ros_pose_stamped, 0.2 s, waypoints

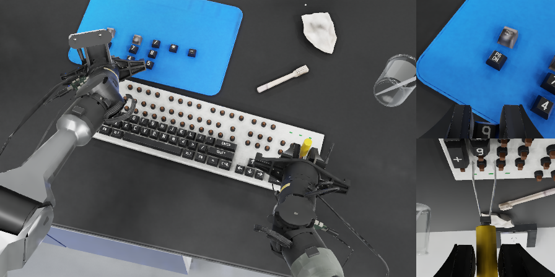R 456 -139 117, 80 -7 -60, 8 100 -1, 13. L 588 283 59, 65 31 -69, 41 -91 -2, 16. Camera 114 -38 990, 36 8 -93, 21 -98 0
right_pose: {position: {x: 0.4564, y: -0.1394, z: 0.1173}, orientation: {x: 0.035, y: 0.893, z: -0.022, w: 0.448}}
right_gripper: {position: 0.0135}
left_pose: {position: {x: 0.5876, y: 0.2828, z: 0.0591}, orientation: {x: -0.899, y: -0.189, z: -0.383, w: 0.094}}
left_gripper: {position: 0.0160}

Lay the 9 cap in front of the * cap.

right_pose: {position: {x: 0.4553, y: -0.1415, z: 0.1160}, orientation: {x: 0.038, y: 0.894, z: -0.024, w: 0.446}}
right_gripper: {position: 0.0000}
left_pose: {position: {x: 0.6058, y: 0.2458, z: 0.0791}, orientation: {x: -0.905, y: -0.104, z: -0.408, w: 0.054}}
left_gripper: {position: 0.0000}
